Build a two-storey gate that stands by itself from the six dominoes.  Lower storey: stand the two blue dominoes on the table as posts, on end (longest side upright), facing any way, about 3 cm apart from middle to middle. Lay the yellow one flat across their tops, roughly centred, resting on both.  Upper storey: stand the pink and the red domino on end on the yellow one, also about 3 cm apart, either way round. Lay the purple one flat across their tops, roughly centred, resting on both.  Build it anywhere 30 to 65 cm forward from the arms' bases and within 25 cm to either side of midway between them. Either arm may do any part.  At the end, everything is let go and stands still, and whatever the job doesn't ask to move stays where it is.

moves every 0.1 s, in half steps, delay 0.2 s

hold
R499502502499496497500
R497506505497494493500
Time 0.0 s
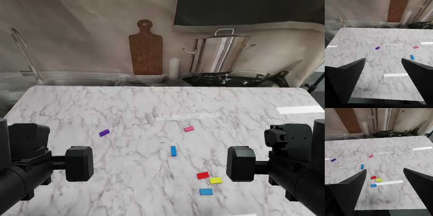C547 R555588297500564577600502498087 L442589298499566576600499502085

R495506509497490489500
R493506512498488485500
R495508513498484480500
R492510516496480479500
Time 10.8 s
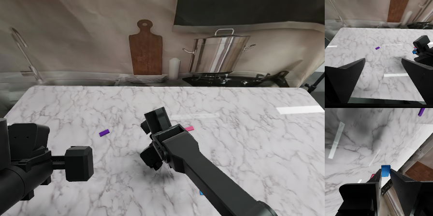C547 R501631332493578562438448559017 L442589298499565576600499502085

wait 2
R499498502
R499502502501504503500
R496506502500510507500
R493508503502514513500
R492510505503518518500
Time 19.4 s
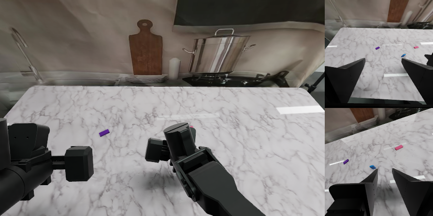C547 R510624319487570570596525493033 L442589298499565576600499502085

R566578467445544537500
R569576455439554543500
R568568445435562545500
R562558439435566545500
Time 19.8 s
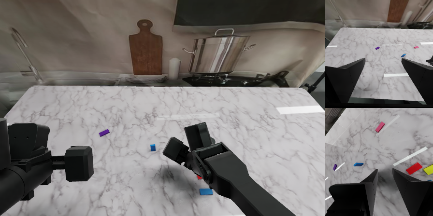C547 R522638313485587547582538456033 L442589298499565576600499502085

R555544440438568542500
R547532442440566538500
R535520446444562534500
R525510454453554528500
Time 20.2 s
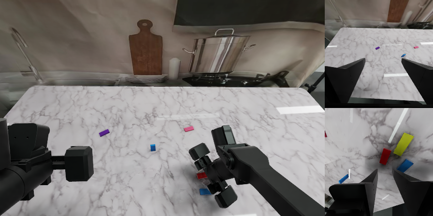C547 R534648301473595516539526412033 L442589298499565576600499502085

R517504468464540521500
R510502483478524513500
R503500495492510505500
hold
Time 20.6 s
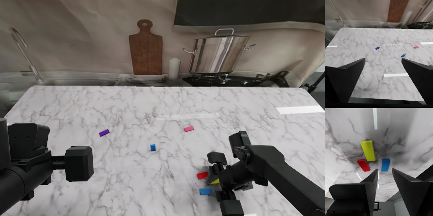C547 R538650293459591500504501400033 L442589298499565576600499502085

hold
hold
hold
R502502501
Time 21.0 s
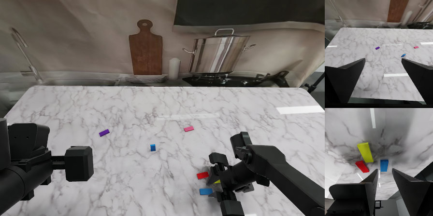C547 R538650292458591499501499400033 L442589298499565576600499502085

R500506500
R500510500
R502510501
R502510501
R500506500
R500506500
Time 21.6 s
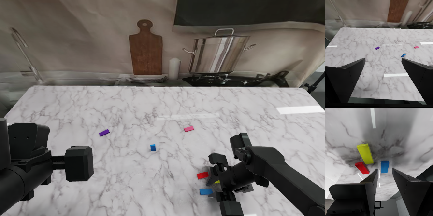C547 R538651293458591499501499400033 L442589298499565576600499502085

R500508500
R501508498
R502508501
R500508500
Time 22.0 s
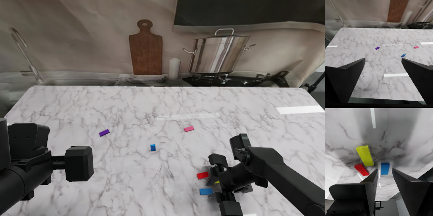C547 R539652293458591499501499400033 L442589298499565576600499502085

R498508499
R500508500
R500508500
R500500500
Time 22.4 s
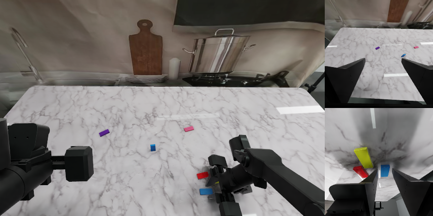C547 R539654292458591499501499400033 L442589298499565576600499502085

R500500500
R501498503
R500498500
hold
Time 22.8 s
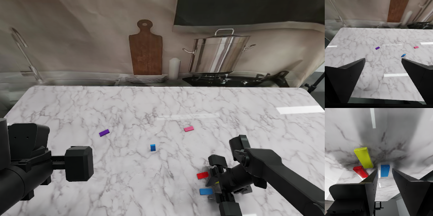C547 R539654292458591499501499400033 L442589298499565576600499502085

hold
R503500499500500500495
R500500500500500500495
R500500500502500501495
R500500500500500500495
R500500500500500500495
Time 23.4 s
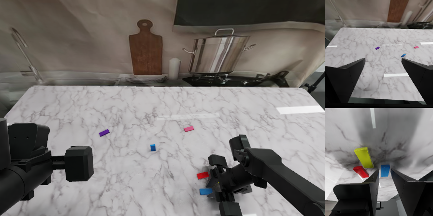C547 R539654292458591499501499400027 L442589298499565576600499502085

R500500500500500500495
R503500499500500500495
R501500503500500500495
R499500502500500500495
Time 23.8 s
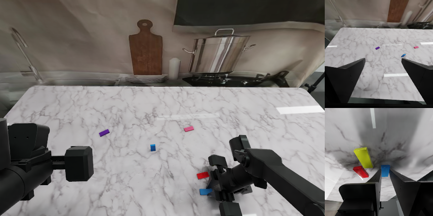C547 R539654292458591499501499400017 L442589298499565576600499502085

R500500500500500500495
R501480498500500500508
R500460500
R494458506514492499500
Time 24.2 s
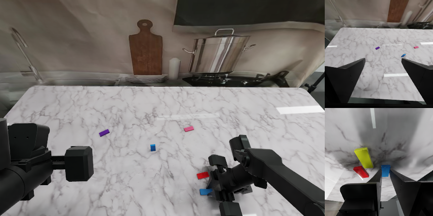C547 R539653293458591499501500400016 L442589298499565576600499502085

R489470510529484499500
R483478513536480498500
R480478514537480497500
R478476513535478496500
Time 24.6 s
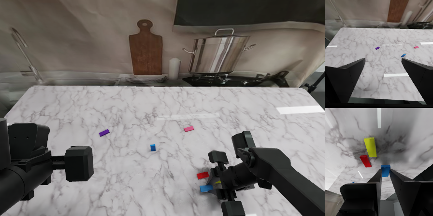C547 R537647294458590507508512401016 L442589298499565576600499502085

R478476513534478497500
R475476515534478497500
R476476516537480497500
R474474517537478497500
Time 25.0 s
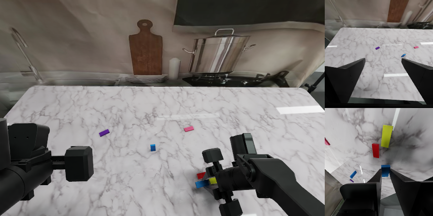C547 R533642296458588523523535409016 L442589298499565576600499502085

R475474518535478496500
R475474518535480496500
R473476519536480494500
R471476517536480494500
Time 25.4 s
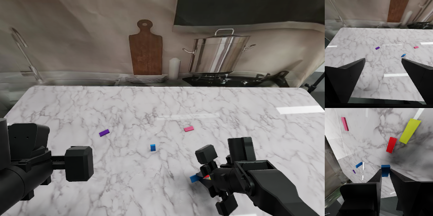C547 R528638300455581538536555425016 L442589298499565576600499502085

R471474517538480495500
R471476517537480497500
R470476519535482496500
R482484510521490496500
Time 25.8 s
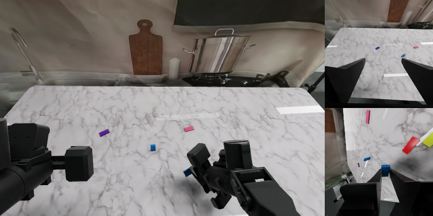C547 R523633303452571551548570447016 L442589298499565576600499502085

R493494503507496500500
hold
hold
hold
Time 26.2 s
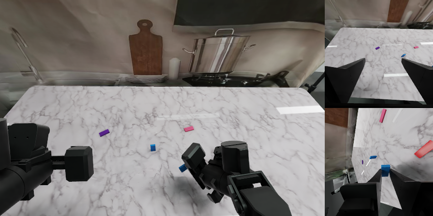C547 R520631305449565556552575460016 L442589298499565576600499502085

hold
R497502505503498495500
R487510518512494484500
R478520536525490471500
R467528550535484458500
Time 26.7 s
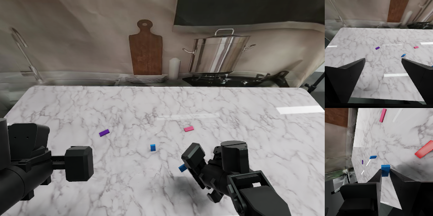C547 R519631306450565557554575462016 L442589298499565576600499502085

R455530559544482447500
R443532559548482440500
R438530553549482438500
R435528542549484438500
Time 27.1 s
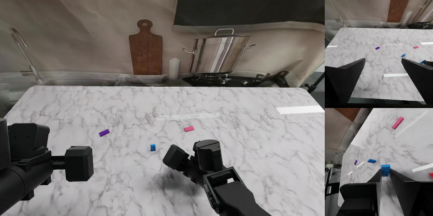C547 R512638316462564567579560487016 L442589298499565576600499502085

R433526530545488441500
R439522517541492448500
R445516506533494457500
R461512502524498468500
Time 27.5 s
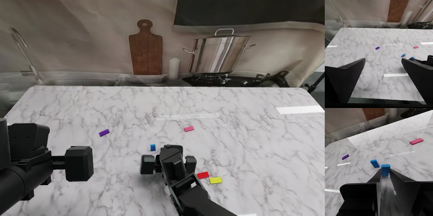C547 R499644324478552582597522512016 L442589298499565576600499502085

R477506500514500480500
R493500500506500494500
hold
hold
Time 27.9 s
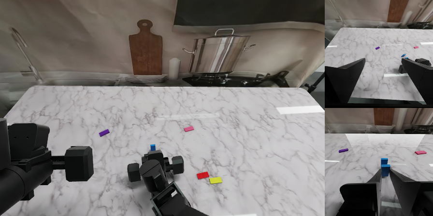C547 R492646324485543589599500517016 L442589298499565576600499502085

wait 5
R497504501
R498508503
R498510503
R501508503
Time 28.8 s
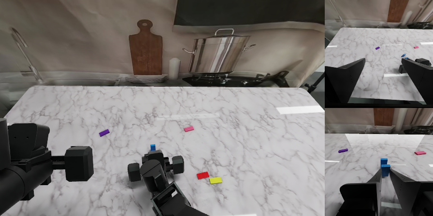C547 R492647324485543589599500517016 L442589298499565576600499502085

R501506503
R500508500
R500508500
R500508500
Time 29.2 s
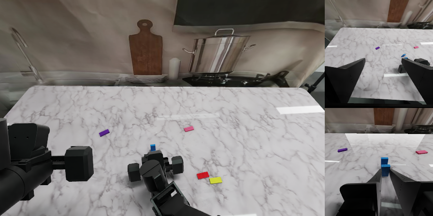C547 R492648325485543589599500517016 L442589298499565576600499502085

R500508500
R500506500
R501504498
R501506498
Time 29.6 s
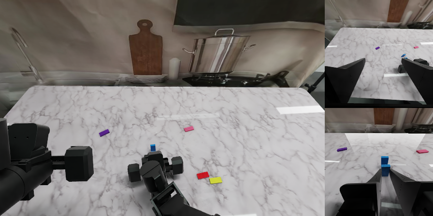C547 R492649325484543589599500517016 L442589298499565576600499502085

R501508498
R500506500
R502508501
R500500500
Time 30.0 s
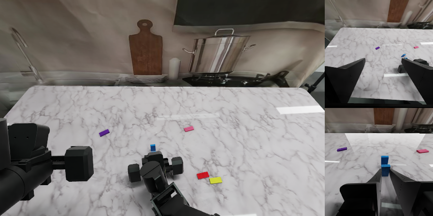C547 R492649325484542589599501517016 L442589298499565576600499502085

hold
hold
hold
R500504500
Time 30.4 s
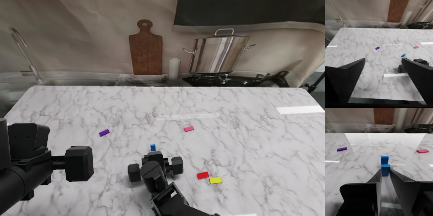C547 R492649325484542589599500517016 L442589298499565576600499502085

R500502500502500501518
R500502500502500501518
R500502500500500500509
hold
hold
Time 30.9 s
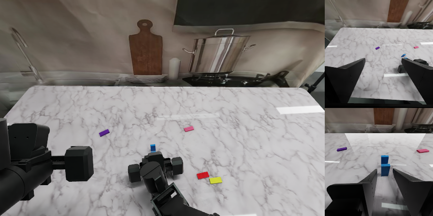C547 R492650325484542589599501517035 L442589298499565576600499502085

hold
hold
R500458500
R500414500
R509424496490506505500
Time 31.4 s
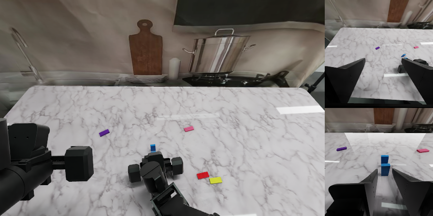C547 R492649325485542589599500517034 L442589298499565576600499502085

R520456493479514511500
R528474489475518515500
R533472487475520515500
R536472487476522513500
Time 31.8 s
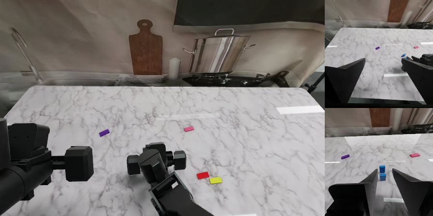C547 R494637324488550586599506511034 L442589298499565576600499502085

R537472485476522513500
R540474484477524514500
R540472484478526513500
R526484492487516506500
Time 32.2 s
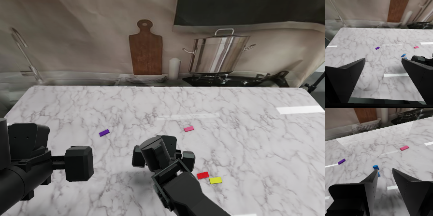C547 R501631321495563578598516493034 L442589298499565576600499502085

R508492498496504502500
hold
hold
hold
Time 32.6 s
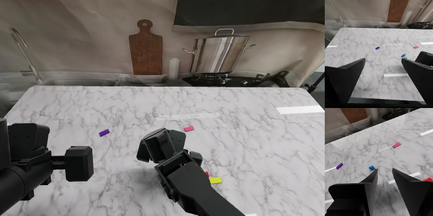C547 R505628320500568573596520482034 L442589298499565576600499502085

R504504498497502501500
R516514500493510503500
R531526500487520506500
R547540496479530511500
R561544492476540513500
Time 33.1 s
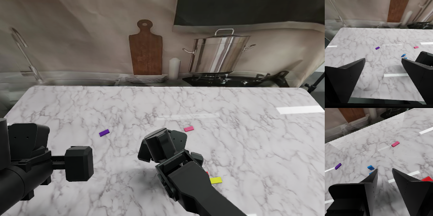C547 R507629319502570571595521478034 L442589298499565576600499502085

R571552487473548514500
R576552483471554513500
R580550476472558511500
R582548468473562510500
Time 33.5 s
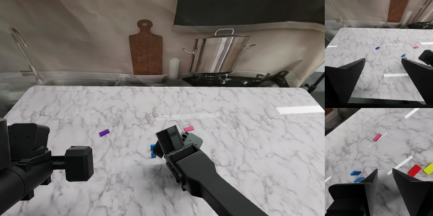C547 R519638317514582556582522447034 L442589298499565576600499502085

R581542462474564508500
R576536459475562506500
R569528460479558504500
R559522463483552501500
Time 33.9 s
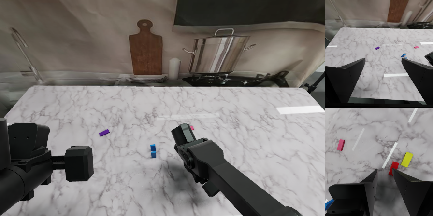C547 R535646310529591530550513414034 L442589298499565576600499502085

R548516466484544500500
R534510474488532500500
R518506485494518499500
R508504495498508499500
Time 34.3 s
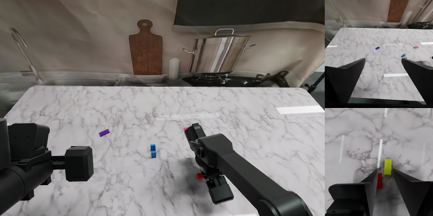C547 R546650303535593508518502402034 L442589298499565576600499502085

hold
hold
hold
hold
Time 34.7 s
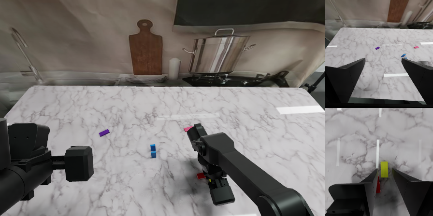C547 R548650302536593505512500401034 L442589298499565576600499502085

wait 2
R500506500
R500508500
R500510500
R500510500
R500508500
R500508500
R500508500
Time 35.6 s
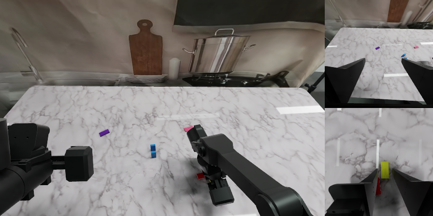C547 R548652302536593505512500401034 L442589298499565576600499502085

R501508498
R500508500
R500508500
R498508499
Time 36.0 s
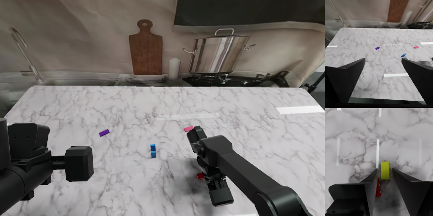C547 R548653302536593505512500401034 L442589298499565576600499502085

R498510499
R501508498
R500500500
R500500500
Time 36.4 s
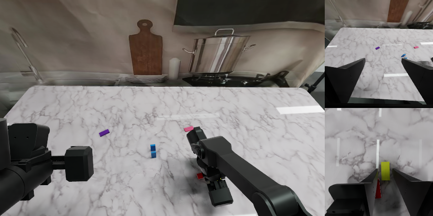C547 R548654302536593505512501401034 L442589298499565576600499502085

hold
hold
hold
R501502498500500500495
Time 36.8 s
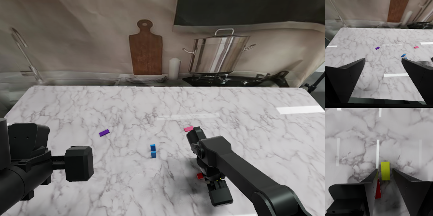C547 R548654302536593505512500401034 L442589298499565576600499502085

R500500500500500500495
R500502500500500500495
R499500502502500501495
R500500500500500500495
R499500502500500500495
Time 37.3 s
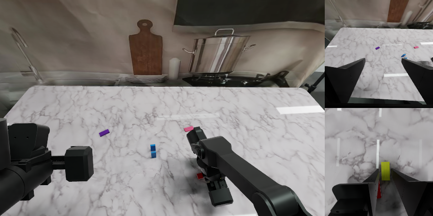C547 R548654302536593505512500401025 L442589298499565576600499502085

R499500502500500500495
R500500500500500500495
R499500502500500500495
R499502502500500500495
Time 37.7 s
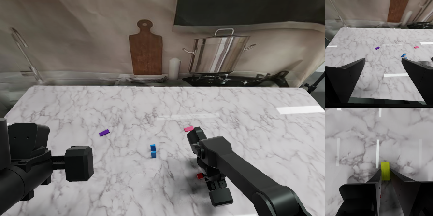C547 R548654302536593505512500401017 L442589298499565576600499502085

R499500502502500501495
R498502499500500500508
hold
R500482500
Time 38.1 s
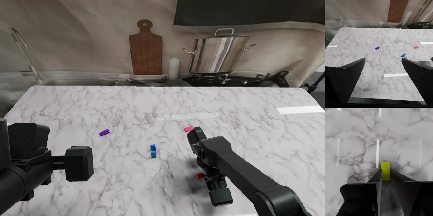C547 R548654302536593505512501401016 L442589298499565576600499502085

R500460500
R493456503501486503500
R487462506499470506500
R483470509497462505500
